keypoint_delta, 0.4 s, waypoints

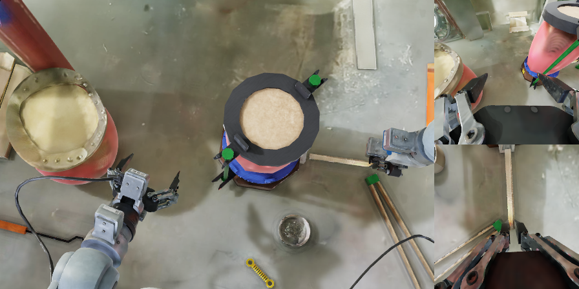R 383 1204 237, -20 98 3, 16 0 99, 13. L -125 1001 200, 30 57 77, 93 -1 -36, 101. Camera 1247, 0 97 23, 100 0 0

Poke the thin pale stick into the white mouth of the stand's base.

R486502501502500515498500489
